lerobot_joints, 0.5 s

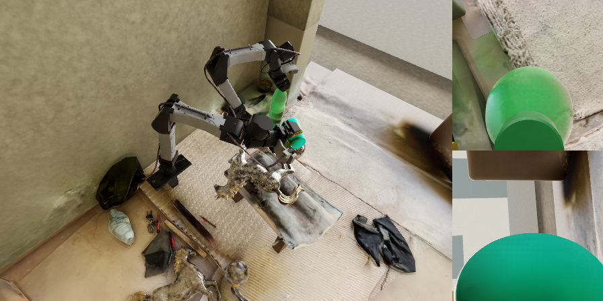R joints 28 98 88 -7 -29 78, 415 99 477, 50 83 -25, -7 -25 -97, 63. L joints 66 66 63 -63 0 1, 104 457 333, 17 38 -91, 91 -41 0, 69. Camera 656 -494 1197, -42 42 -80, 71 71 0
{"right_j1.pos": 28.4, "right_j2.pos": 97.8, "right_j3.pos": 87.8, "right_j4.pos": -7.0, "right_j5.pos": -29.2, "right_j6.pos": 77.6, "right_grip.pos": 67, "left_j1.pos": 66.0, "left_j2.pos": 65.8, "left_j3.pos": 63.3, "left_j4.pos": -63.1, "left_j5.pos": 0.4, "left_j6.pos": 0.6, "left_grip.pos": 74}

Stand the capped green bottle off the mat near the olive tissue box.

{"right_j1.pos": 33.6, "right_j2.pos": 100.9, "right_j3.pos": 92.0, "right_j4.pos": -10.7, "right_j5.pos": -32.9, "right_j6.pos": 61.2, "right_grip.pos": 24, "left_j1.pos": 66.8, "left_j2.pos": 69.4, "left_j3.pos": 77.7, "left_j4.pos": -71.8, "left_j5.pos": 0.6, "left_j6.pos": 0.3, "left_grip.pos": 75}
